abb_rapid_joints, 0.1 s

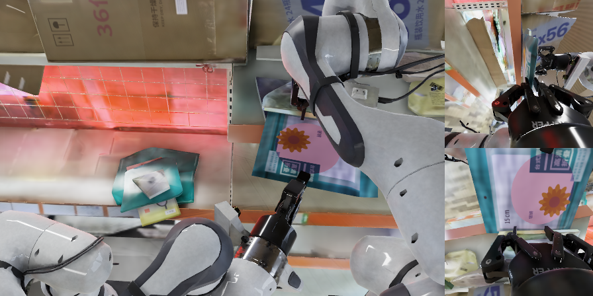R joints -11 -47 28 -132 19 91 16, 299 -174 417, 3 0 -100, 15 99 0, 74. L joints -17 -80 -72 -157 30 167 -12, 143 -129 404, 91 -42 0, 0 -1 100, 19. Camera -336 -5 1086, 63 4 -78, 7 -100 0
T_ROB_R: MoveAbsJ [-11.2,-46.8,28.2,-132.4,19.3,91.1,16.0], vmax, fine, tool0;
T_ROB_R: g_MoveTo 73.9;
T_ROB_L: MoveAbsJ [-16.6,-79.6,-72.4,-157.3,29.9,166.9,-12.0], vmax, fine, tool0;
T_ROB_L: g_MoveTo 18.7;

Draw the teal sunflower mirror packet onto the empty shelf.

T_ROB_R: MoveAbsJ [-11.4,-46.4,28.4,-132.4,19.1,91.5,15.9], vmax, fine, tool0;
T_ROB_L: MoveAbsJ [-21.6,-78.8,-72.5,-156.9,28.9,161.3,-11.1], vmax, fine, tool0;
T_ROB_L: g_MoveTo 0.5;
